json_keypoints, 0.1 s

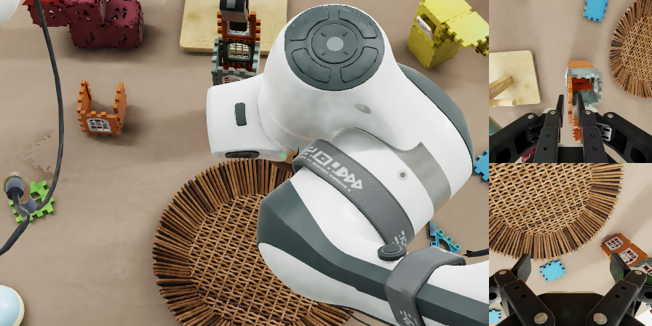R 416 -26 146, 29 7 -96, 60 77 23, 87. L 594 32 195, -2 0 -100, -100 9 2, 19. Camera -7 2 867, 50 2 -86, 4 -100 0
{"right": {"points": [381.4, -34.1, 260.4, 383.9, -67.1, 133.2, 447.8, 15.3, 158.3]}, "left": {"points": [597.4, 31.6, 315.1, 574.8, 33.8, 195.7, 614.1, 30.3, 194.7]}}

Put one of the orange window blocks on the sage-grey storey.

{"right": {"points": [362.7, -12.1, 247.6, 397.2, -62.9, 131.3, 445.7, 30.2, 154.8]}, "left": {"points": [597.4, 31.6, 315.2, 574.6, 33.8, 195.7, 614.4, 30.2, 194.7]}}
